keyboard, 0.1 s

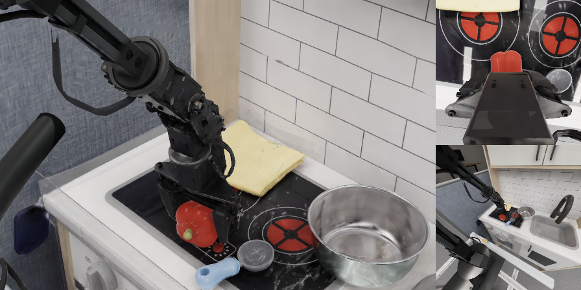R -16 481 563, 12 98 15, 81 -1 -58, 54. Camera 512, 0 57 82, 100 0 0

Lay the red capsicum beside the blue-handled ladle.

> a1 r1 z2
